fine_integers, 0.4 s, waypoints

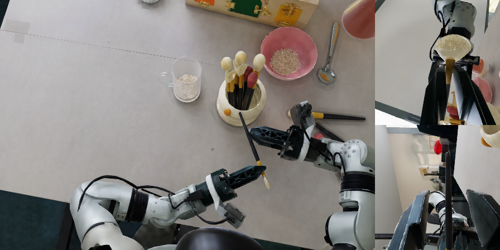R 301 -31 143, 3 100 -1, -2 -1 -100, 39. L 233 -57 140, 58 -77 27, 13 -24 -96, 8. Camera 91 54 908, 24 6 -97, 25 -97 0
30102,-3115,14277,-15816,348,-82,3890,23310,-5733,13967,-5506,15578,-20891,820

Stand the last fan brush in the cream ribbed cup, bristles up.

29215,-12630,11653,-18456,-2129,-3407,3884,26375,-5729,18554,-10217,15711,-22652,0
